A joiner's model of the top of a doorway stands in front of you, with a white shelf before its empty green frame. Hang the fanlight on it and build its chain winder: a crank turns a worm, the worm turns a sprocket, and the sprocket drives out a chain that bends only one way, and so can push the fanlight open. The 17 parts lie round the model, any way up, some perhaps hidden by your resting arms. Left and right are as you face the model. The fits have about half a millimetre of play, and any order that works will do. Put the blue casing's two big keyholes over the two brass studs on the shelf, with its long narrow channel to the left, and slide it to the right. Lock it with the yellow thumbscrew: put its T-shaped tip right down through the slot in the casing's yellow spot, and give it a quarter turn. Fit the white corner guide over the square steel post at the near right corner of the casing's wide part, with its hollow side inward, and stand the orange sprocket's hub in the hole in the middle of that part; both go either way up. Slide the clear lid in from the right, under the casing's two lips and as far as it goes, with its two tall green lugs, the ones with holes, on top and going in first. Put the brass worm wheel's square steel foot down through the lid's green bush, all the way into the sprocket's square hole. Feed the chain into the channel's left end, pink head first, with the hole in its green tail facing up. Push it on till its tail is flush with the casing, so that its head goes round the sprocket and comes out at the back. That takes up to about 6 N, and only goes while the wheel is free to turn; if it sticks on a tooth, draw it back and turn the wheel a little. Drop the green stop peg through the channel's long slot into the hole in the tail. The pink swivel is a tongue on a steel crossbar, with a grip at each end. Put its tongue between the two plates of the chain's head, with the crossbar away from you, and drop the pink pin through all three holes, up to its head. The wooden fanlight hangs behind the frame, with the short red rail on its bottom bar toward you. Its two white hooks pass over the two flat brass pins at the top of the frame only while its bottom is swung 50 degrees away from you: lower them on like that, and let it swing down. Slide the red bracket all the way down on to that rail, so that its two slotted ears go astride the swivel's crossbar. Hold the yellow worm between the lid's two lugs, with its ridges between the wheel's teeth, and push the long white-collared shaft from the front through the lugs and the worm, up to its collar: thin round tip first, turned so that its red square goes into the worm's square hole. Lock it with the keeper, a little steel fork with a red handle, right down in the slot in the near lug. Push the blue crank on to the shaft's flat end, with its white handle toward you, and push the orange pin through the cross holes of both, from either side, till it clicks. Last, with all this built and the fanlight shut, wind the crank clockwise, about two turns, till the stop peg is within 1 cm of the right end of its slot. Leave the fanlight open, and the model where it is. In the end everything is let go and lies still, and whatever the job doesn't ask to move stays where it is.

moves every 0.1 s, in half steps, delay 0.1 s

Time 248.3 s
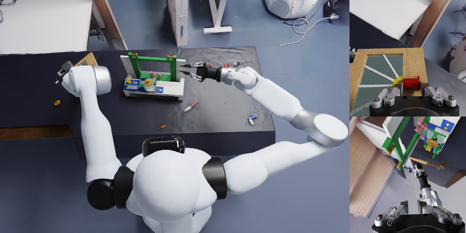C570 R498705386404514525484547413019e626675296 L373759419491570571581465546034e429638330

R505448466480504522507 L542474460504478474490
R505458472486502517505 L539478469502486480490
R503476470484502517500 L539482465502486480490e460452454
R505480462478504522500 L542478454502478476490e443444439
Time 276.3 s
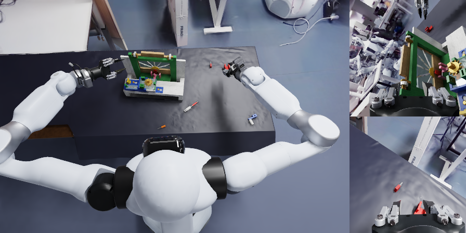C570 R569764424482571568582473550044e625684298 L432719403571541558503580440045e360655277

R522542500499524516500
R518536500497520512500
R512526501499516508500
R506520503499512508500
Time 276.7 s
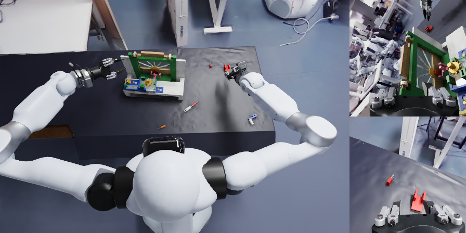C570 R573772424487571569592483535044e625686297 L432719403571541558503580440045e360655277

R504520500499510506500
R506514503500508504500
R502514500499508506500
R504512502501508506500
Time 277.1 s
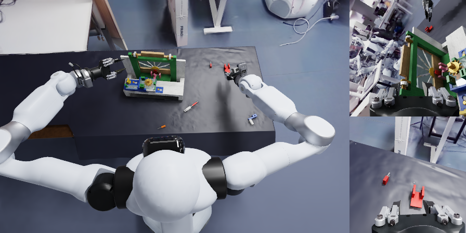C570 R575776424489571570595488527044e625688298 L432719403571541558503580440045e360655277

R504516500500506504500
R504512500500506502500
R500506500
R496502500
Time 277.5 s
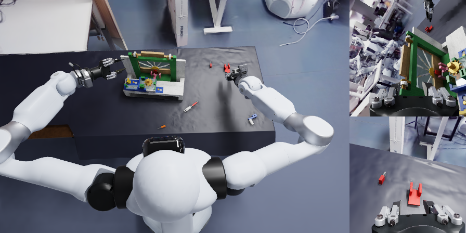C570 R577778425491570571597490523044e625688298 L432719403571541558503580440045e360655277

R494500499
R494500499
R494500499
R496500500
hold
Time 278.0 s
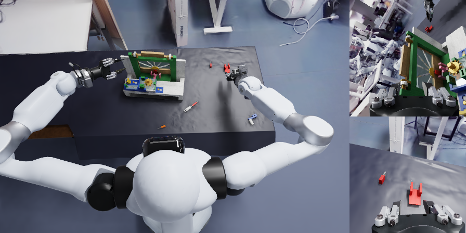C570 R576778424490570571597490523044e625689298 L432719403571541558503580440045e360655277

hold
R502510500500504504500
R506516501499510508500
R512520501497510506500
R512516501500508504500
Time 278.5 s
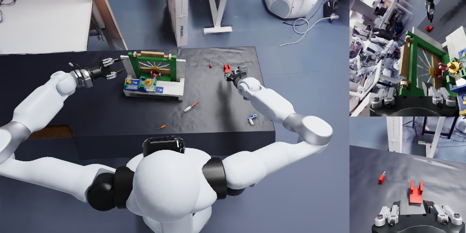C570 R576780424491570570598494519044e624689299 L432719403571541558503580440045e360655277

R512512503500508504500
R510514499500508504500
R510512503500508504500
R508512501500506504500
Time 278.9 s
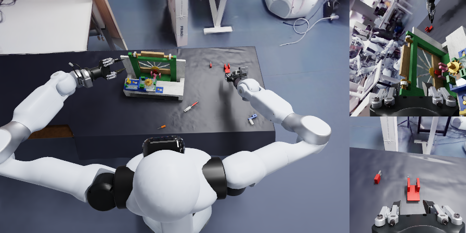C570 R577782424492570571599497514044e624690299 L432719403571541558503580440045e360655277

R506504503
R506502501
R504500500
R504500500
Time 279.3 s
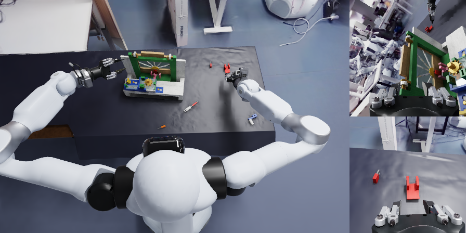C570 R578783425493570571599498512044e623691300 L432719403571541558503580440045e360655277

R504500500
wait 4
R501512514
R502520526498500500500
R498524526
R501516516
R501514514498500502500
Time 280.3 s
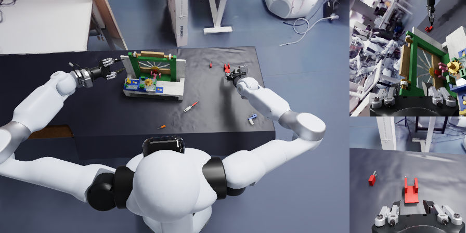C570 R578786429493570571599498512044e622693303 L432719403571541558503580440045e360655277

R499514514
R499514512
R497514510
R497508506
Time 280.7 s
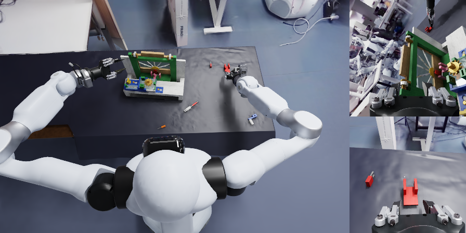C570 R579789432492571570599499512044e620694305 L432719403571541558503580440045e360655277

R497508506
R495510508
R495512508
R496508504
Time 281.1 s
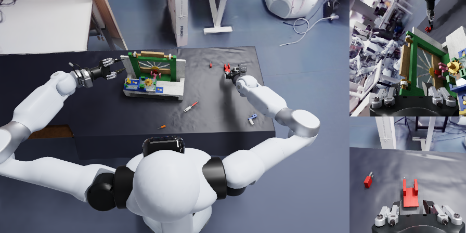C570 R578790433492571570599499512044e619695307 L432719403571541558503580440045e360655277

R498504500
hold
hold
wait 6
R498500500500500500460
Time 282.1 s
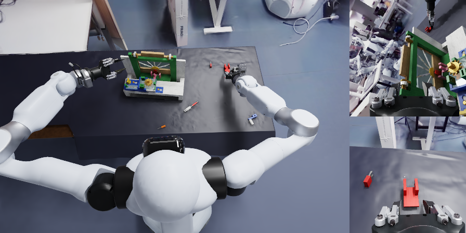C570 R578791433492571570599499512044e619695307 L432719403571541558503580440045e360655277

R498500500500500500460
R500500500500500500468
R500500500500500500471
R500500500500500500471
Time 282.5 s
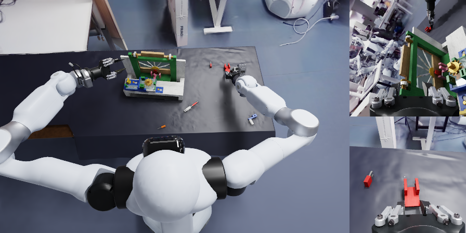C570 R578791433492571570599499512031e619695307 L432719403571541558503580440045e360655277

R500500500500500500471
R500484500
R500468500
R502446502
R504436504
R501456506
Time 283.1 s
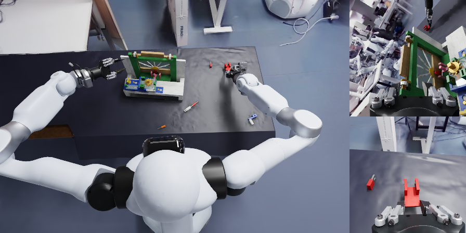C570 R578783433492571570599499512031e620693306 L432719403571541558503580440045e360655277

R500482504
hold
hold
R504498500
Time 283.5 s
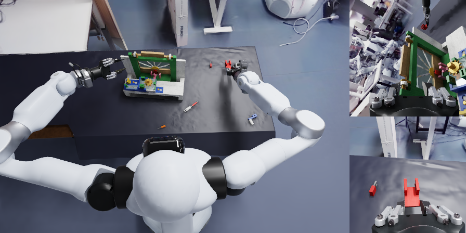C570 R578781433492571570599499512031e621691304 L432719403571541558503580440045e360655277

R504498500
R504498500
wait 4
R486468481501488488490
R471438461504478476490
R456422454506474474490
R450428449504472474490
R450432453504472474490
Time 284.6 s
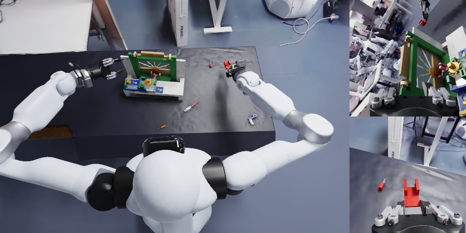C570 R574770426494571571595483526031e624687300 L432719403571541558503580440045e360655277

R450434457504472474490
R448440457505472472490
R446442459505472472490
R441446460502472474490
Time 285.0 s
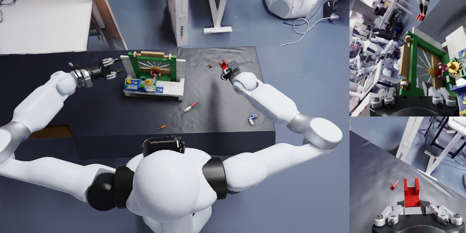C570 R564756416495570571580461545031e626680296 L432719403571541558503580440045e360655277

R443448463504472474490
R445452467505472470490
R441458466503472470490e473386532
R442456471505474470490
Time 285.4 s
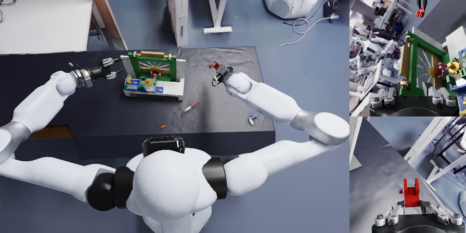C570 R554747410494569572564448556031e624669298 L432719403571541558503580440045e360655277

R446462471505474470490
R444470473503472470490e447394533
R444470477503474468490e434392536
R444474479503474468490
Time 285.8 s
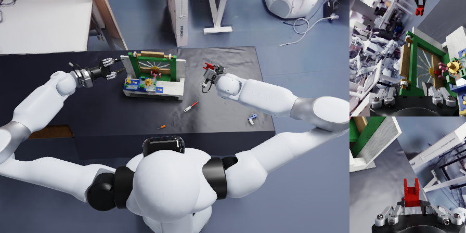C570 R543739405495568573541435564031e615648305 L432719403571541558503580440045e360655277

R442476479503474470490
R441482483501474470490e413410528
R439484484501474470490e401410527
R441486489503474470490
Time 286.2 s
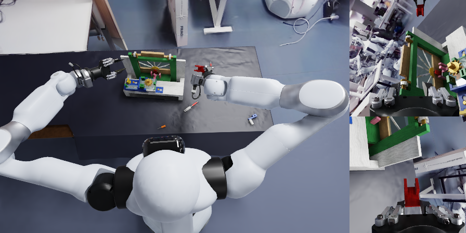C570 R530734401496568573510428568031e597628312 L432719403571541558503580440045e360655277

R443488491503474470490
R440490494501474470490e392438516
R438490498503474470490e379436509
R442492503503476468490
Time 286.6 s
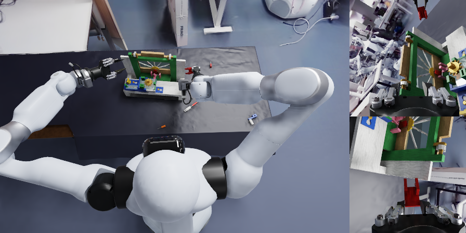C570 R519733399497569573485428568031e579617315 L432719403571541558503580440045e360655277

R442498503501476468490
R439498508503474470490
R439500510503474472490e376470491
R441504511501476472490e379478489
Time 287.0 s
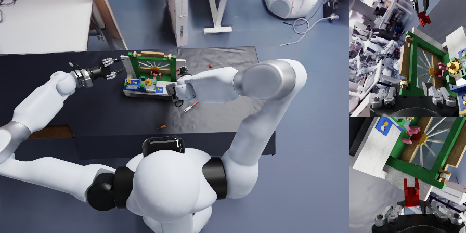C570 R507733399499569573458434562031e558610316 L432719403571541558503580440045e360655277

R446502517503476468490
R442508519503476470490
R438512516501476472490
R442516521499476472490
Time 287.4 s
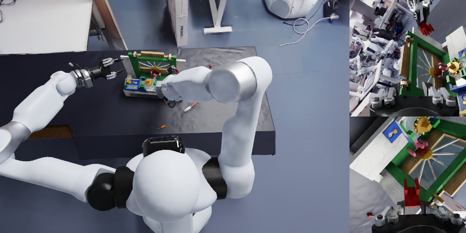C570 R494734402501568573431448550031e538610318 L432719403571541558503580440045e360655277

R442518523499476472490
R441522525499476472490
R441524525498476474490
R443528529498476474490
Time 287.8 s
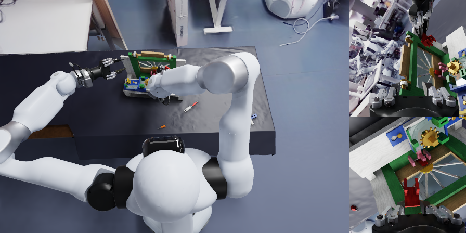C570 R484737406503568573415463538031e536619327 L432719403571541558503580440045e360655277

R445530529496476474490
R447532531496478474490
R451532536496478474490e503590558
R470524519497488486490e510566541
